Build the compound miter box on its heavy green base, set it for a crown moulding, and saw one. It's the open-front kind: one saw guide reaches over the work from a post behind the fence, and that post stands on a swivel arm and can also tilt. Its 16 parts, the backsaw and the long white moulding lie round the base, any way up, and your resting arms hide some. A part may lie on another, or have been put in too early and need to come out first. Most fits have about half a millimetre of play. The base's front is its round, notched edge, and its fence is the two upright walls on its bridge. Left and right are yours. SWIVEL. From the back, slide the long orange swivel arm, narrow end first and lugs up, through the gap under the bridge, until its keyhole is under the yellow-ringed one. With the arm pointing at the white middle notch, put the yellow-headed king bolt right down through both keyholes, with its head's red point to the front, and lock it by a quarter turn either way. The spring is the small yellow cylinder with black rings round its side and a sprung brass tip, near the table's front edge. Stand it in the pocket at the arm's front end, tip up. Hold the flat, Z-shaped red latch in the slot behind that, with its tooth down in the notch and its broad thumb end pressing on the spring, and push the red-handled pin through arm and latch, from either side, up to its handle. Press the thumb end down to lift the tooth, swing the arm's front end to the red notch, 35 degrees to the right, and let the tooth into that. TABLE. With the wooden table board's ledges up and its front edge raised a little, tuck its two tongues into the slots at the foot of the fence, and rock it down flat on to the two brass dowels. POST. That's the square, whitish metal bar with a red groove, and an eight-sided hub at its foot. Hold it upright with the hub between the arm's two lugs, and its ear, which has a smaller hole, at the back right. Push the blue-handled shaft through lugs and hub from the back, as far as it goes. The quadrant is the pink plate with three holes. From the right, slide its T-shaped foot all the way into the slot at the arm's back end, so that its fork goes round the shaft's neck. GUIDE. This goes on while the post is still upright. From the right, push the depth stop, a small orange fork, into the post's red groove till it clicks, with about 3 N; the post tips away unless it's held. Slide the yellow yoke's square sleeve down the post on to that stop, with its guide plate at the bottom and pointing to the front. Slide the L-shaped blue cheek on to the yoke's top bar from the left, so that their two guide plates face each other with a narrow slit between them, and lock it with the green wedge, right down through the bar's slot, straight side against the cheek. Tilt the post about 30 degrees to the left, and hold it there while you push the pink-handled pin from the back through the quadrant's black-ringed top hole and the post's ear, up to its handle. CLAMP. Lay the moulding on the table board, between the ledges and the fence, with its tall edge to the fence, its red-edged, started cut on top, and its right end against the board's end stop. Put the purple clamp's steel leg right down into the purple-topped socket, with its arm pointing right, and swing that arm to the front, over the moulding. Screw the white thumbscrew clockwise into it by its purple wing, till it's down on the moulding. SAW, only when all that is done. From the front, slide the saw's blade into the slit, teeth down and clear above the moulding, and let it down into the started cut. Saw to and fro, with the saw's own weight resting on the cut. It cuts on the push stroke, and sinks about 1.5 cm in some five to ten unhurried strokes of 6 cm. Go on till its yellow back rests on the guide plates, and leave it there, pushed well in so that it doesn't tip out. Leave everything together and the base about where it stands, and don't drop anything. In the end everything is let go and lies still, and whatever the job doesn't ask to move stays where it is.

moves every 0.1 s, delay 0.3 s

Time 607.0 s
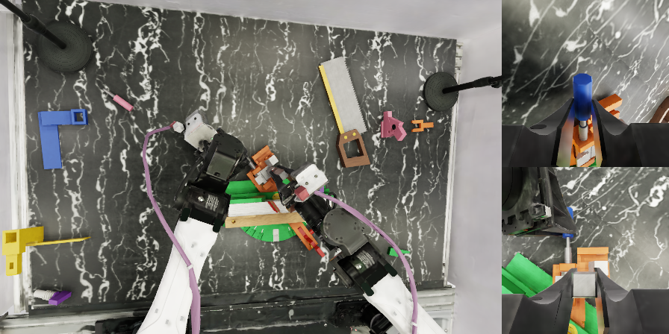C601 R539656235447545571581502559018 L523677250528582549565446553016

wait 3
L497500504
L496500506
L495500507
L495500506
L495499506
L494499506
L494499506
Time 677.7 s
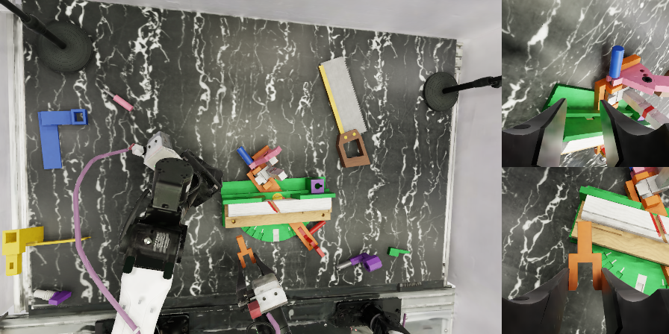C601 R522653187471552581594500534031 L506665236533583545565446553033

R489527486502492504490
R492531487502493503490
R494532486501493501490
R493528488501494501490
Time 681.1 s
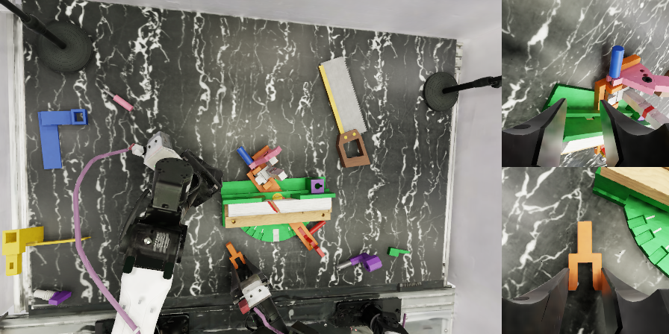C601 R521678176458550576588501548031 L506665236533583545565446553033

R501506501
R502504502
R502504502
R502504502
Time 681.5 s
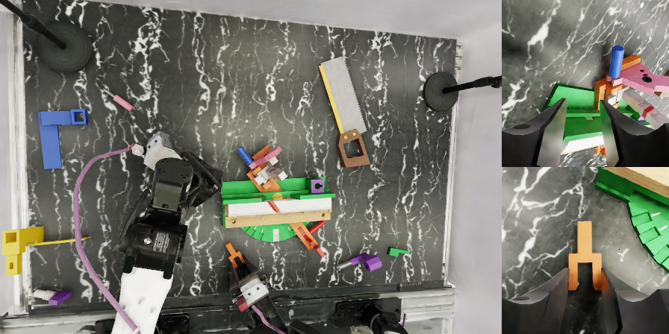C601 R520679176458550575587501549031 L506665236533583545565446553033

R502504501
R501503500
hold
hold
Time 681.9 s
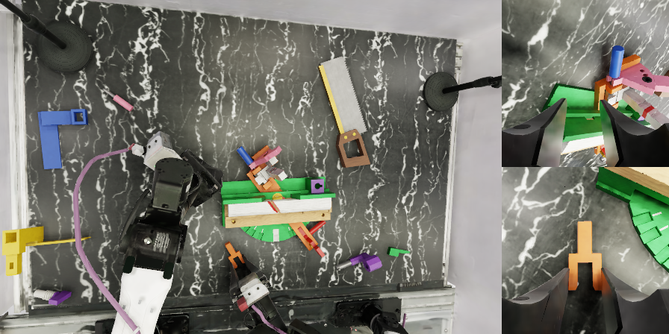C601 R520680176457550575587501549031 L506665236533583545565446553033

hold
hold
R500500500
R500500500500500500520
R500500500500500500520
R500500500500499500519
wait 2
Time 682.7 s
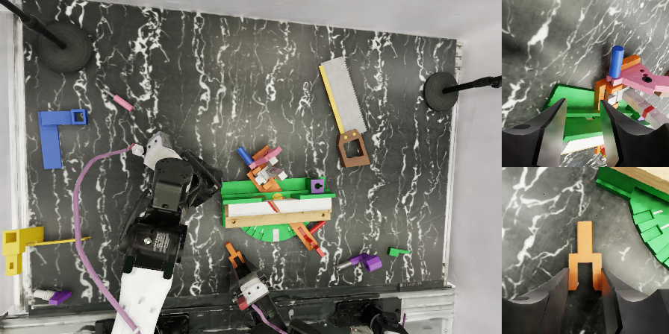C601 R520680176458551575587501549048 L506665236533583545565446553033

hold
hold
R502491497
R504483494
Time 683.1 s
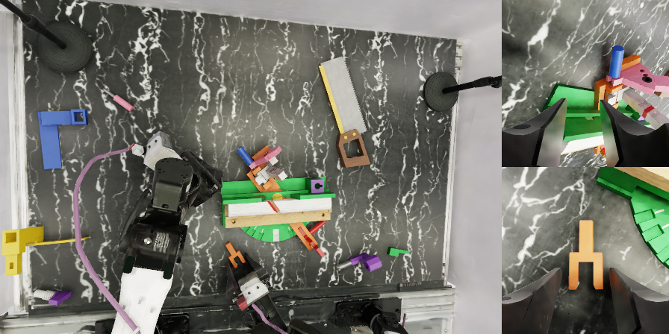C601 R520680175457551575587502549050 L506665236533583545565446553033

R506475491
R508468489
R506473491
R504482492
R503491495
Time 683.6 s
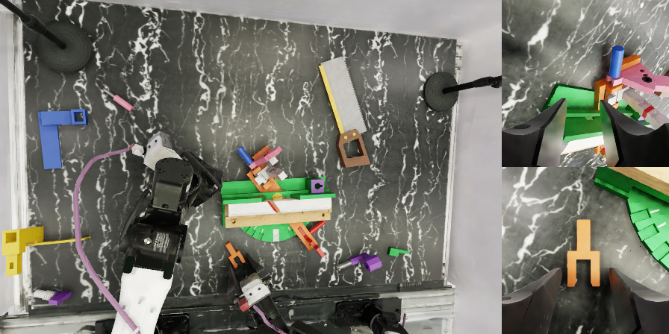C601 R521677175457551575587502549050 L506665236533583545565446553033

R502494497
R500492497
R499492497
R499491498
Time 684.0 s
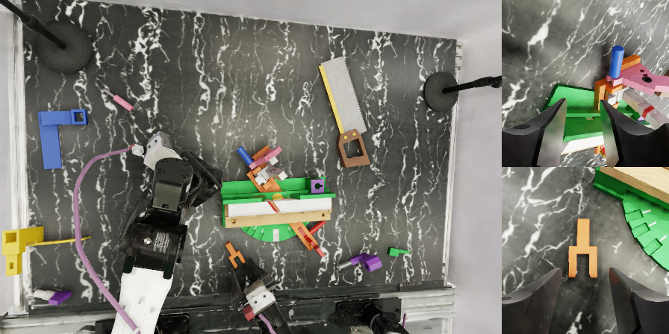C601 R522674174457551574587501550050 L506665236533583545565446553033

R498490500
R497490502502502502500
R496492502
R497495502
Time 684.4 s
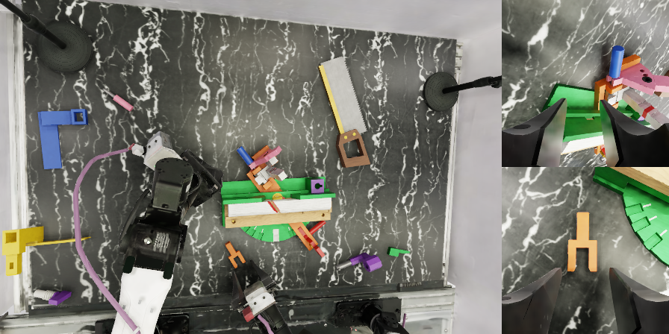C601 R523674172458552574587500550050 L506665236533583545565446553033

hold
hold
hold
hold
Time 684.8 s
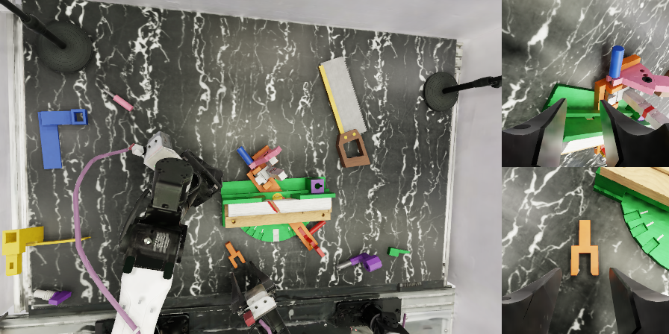C601 R522672173458550575587501548050 L506665236533583545565446553033

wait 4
R504490504
R507478508499501500500
R513468517499501501500
R516462524498502503500
R521465528498501502500
R524473527497500500500 L506495495499500501500
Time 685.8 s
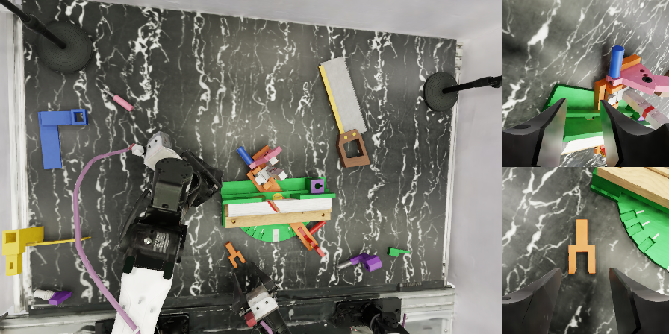C601 R523667174458550576588501547050 L506665236533583545565446553033

R524478524497498499500 L511491490497500502500
R524478523497497499500 L517487485495501502500
R515486514498496499500 L515486488496501502500
R516485513498496500500 L519479483496501503524
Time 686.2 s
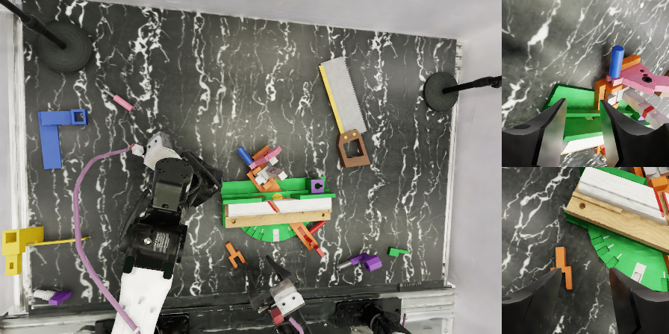C601 R531656184461548579591506541050 L506666236532584544565446554033

R517485514499496500500 L521476477495500505524
R524481519499497500500 L525473469493500506518
R519484516 L520474475495500504500
R519484513500496501500 L516474472495499505500
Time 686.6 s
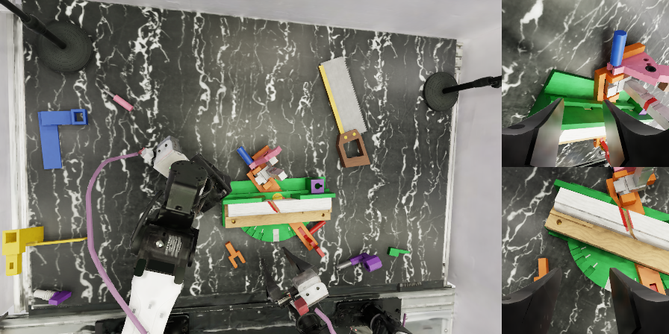C601 R538650189461548579591507540050 L511664231531587538568452556056

R519485511500495501500 L513477468495498507500
R526482515501496501500 L516476461493498509500
R520486512501497501500 L515478468496499507500
R520488509501496500500 L512479466496499508500
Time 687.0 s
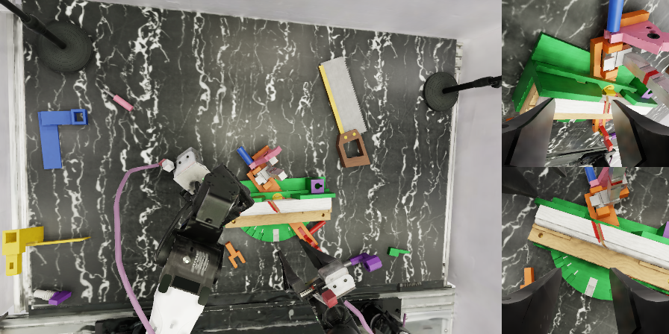C601 R546643195462546580592509538050 L517660224527591532571459558057

R521491507501495499500 L507482464496498510500
R529488510502496499500 L508482457495499512500
R523490508502497500500 L507483466497499509500
R522490505503496499500 L504484464498499510500
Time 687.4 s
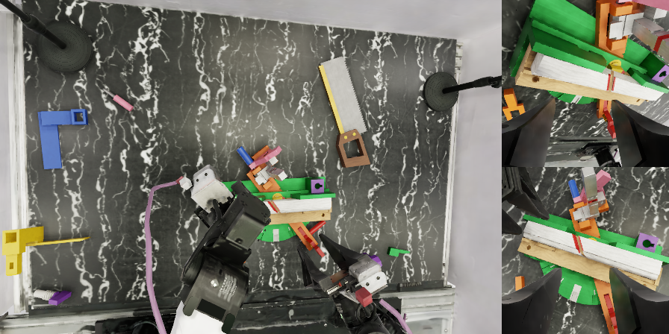C601 R554637200463542583593510536050 L523657214520594527574467558057

R523494503502495498500 L499487462498499511500
R531493505503496498500 L499487456498499514500
R524497504502496498500 L500487464499500511500
R523497500503495498500 L496489464501500512500
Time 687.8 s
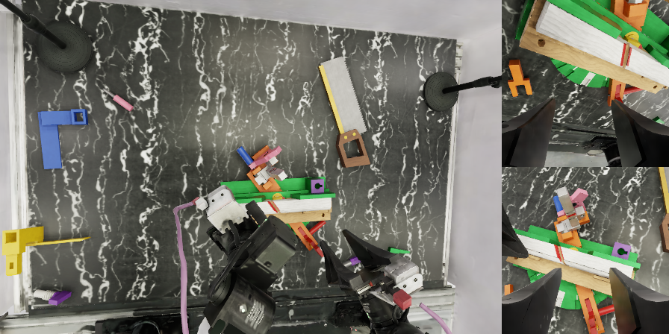C601 R563630203464537586593510534050 L527655203513596523578476558057

R522500499503495497500 L491492463503499514500
R529498499504495496500 L490494456503500516500
R532495499505497496500 L487506453504502517500
R527495497505496496500 L481519457505502518500
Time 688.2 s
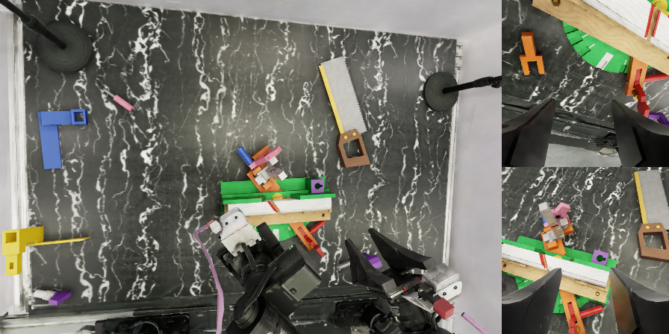C601 R574623205466531589594509533050 L529654192504598522581484556057

R519500496504495496500 L474527465505501519500
R513506496502494495500 L476527480506500515500
R508509497501494495500 L480523493506499510500
R504510497500494496500 L483520502506499507500
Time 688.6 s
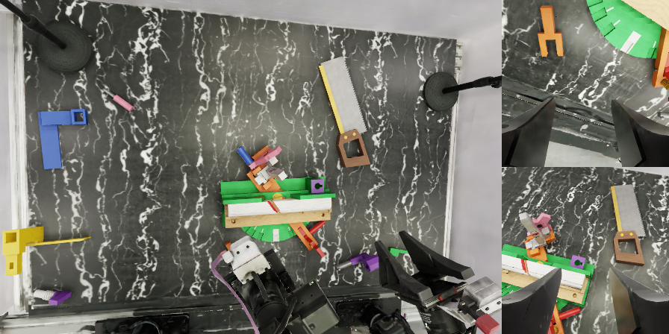C601 R586617205471523593596505528050 L528659178492597524586494551057

R502511498499495497500 L488516504505499504500
R500511499499495497500 L492511505505500503500
R498512500498495497500 L492510505504500502500
R496513500498495498500 L491508504504500503500
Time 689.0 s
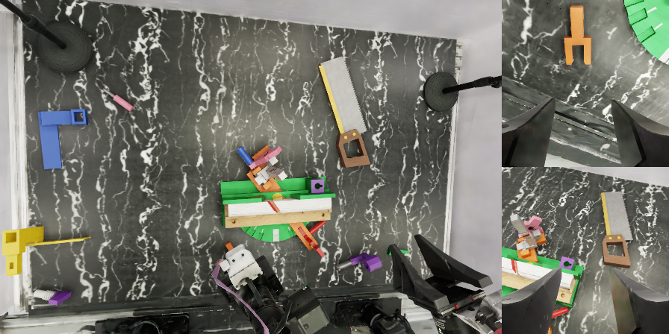C601 R590615204472521594596502528050 L524666175484595527586500550057

R495514501497495498500 L490509504503500503500
R495513501498495498500 L490508504503500503500
R495513501498495498500 L489508504503500503500
R495513501498496498500 L489508504502500504500
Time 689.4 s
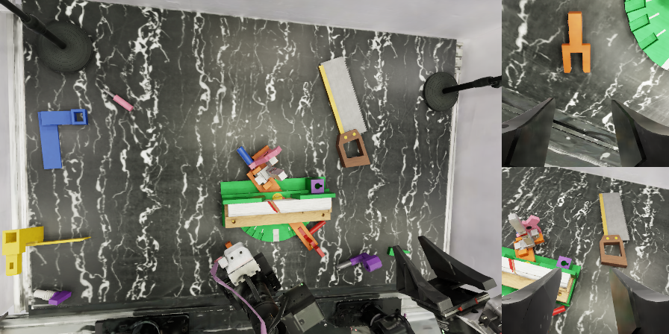C601 R591615204471520594596501529050 L524670176485595528586499550057

R495511501498496499500 L489505504502500504500
R496505501 L490502503502501504500
R497500501 L490502502502501504500
R499498502 L489502501501501505500
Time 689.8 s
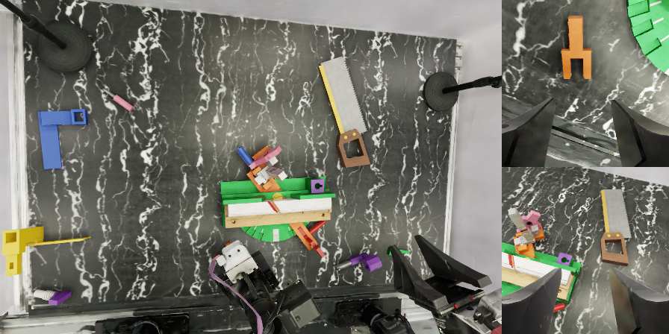C601 R591617203469523592595501531050 L524672176486595529586498551057

R500497502 L489501501501501505500
R500497502 L489501501501501505500
R500497501 L490501500501501504500
R500498501 L491501499501501504500
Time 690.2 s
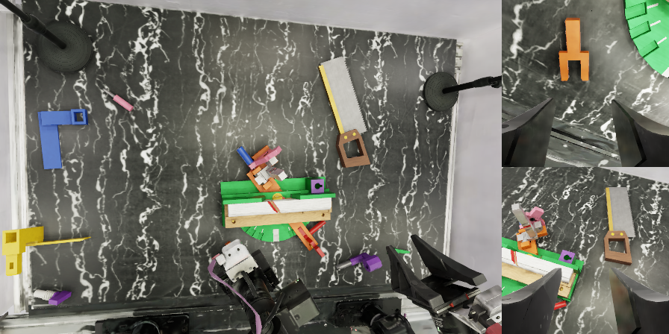C601 R590618203467523592594501533050 L524672177486595529586497551057

L493500499
L496498499
L498498499
L499498498
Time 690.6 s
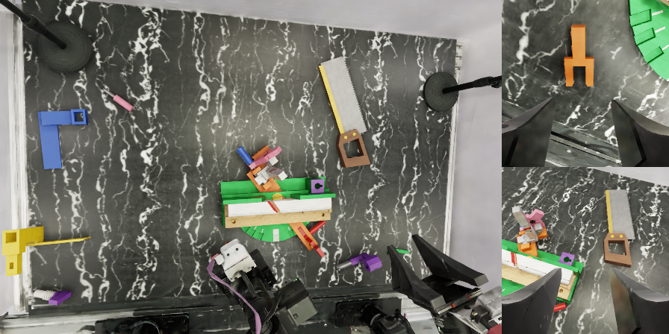C601 R590617203467522592594501533050 L522673177483594531586499551057

L500498499
L501498499
L502498500
L502499500
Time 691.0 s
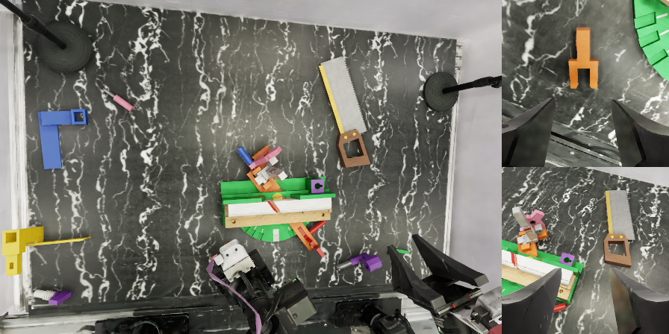C601 R590617203467521592594501533050 L521673177482593531586500550057

L502499500
L502499500
L502499500
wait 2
L500507503
L498514505499499499500
L498515505
L498518506
L501517506
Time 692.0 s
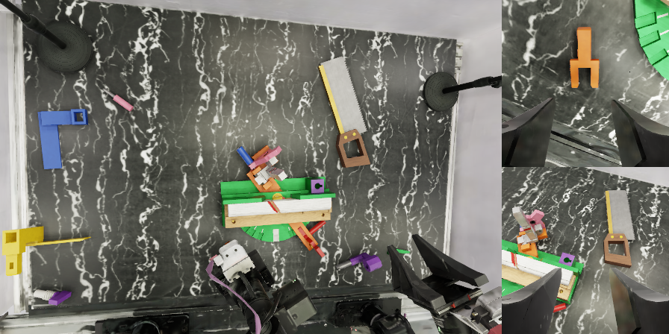C601 R590617203467521592594501533050 L521673177482593531586500550057

L502518506
L501516504
L501517504
L500518503
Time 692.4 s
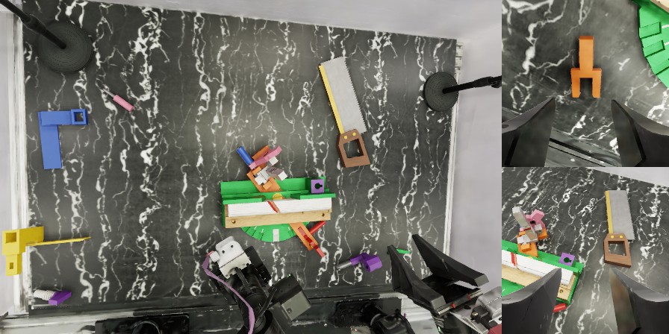C601 R590617203467521592594501533050 L520675179482593531586499551057

L499520503
L499520503
L500518503
L501514502
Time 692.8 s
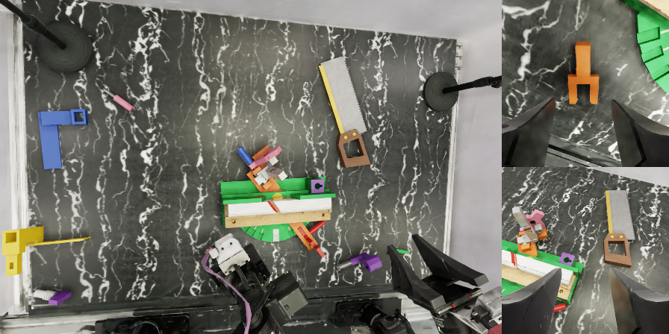C601 R590617203467521592594501533050 L519677180483593531586498551057

L501512501
L500511500
L500511500
L499511500
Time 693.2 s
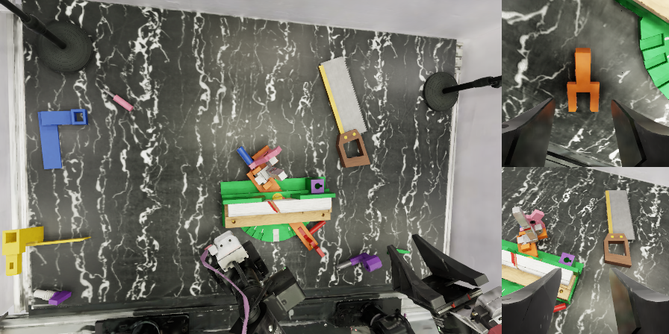C601 R590617203467521592594501533050 L519679180483593531586498551057

L499509500
L500506499
L502502499
L502500499
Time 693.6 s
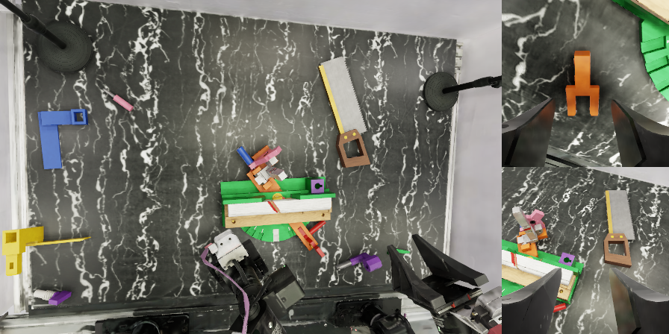C601 R590617203467521592594501533050 L519681181482593531586500551057

hold
L501500499499501500460
L500500499499500500460
L500500499500500500460
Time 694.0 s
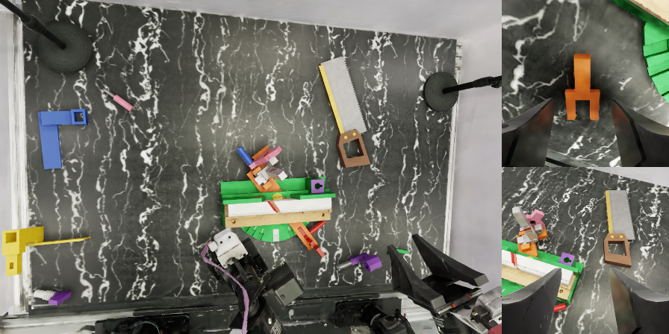C601 R590617203467521592594501533050 L519682181483594530586500551057

L500499500500500500469
L500499500500500500469
L500499500500500500469
hold
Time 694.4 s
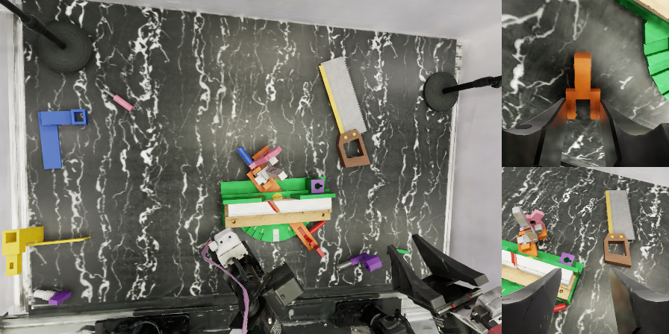C601 R590617203467521592594501533050 L519682180483594530586500551031

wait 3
R494504499497496500500 L503487501501503500490
R487509498494492501500 L506475502502506499490
R477515496489486503487 L510467504505513497490
R469517492486481505487 L515460507509519495490
R465515488484478507490 L516461508512524494490
R464512484484477509500 L518463508514526495490
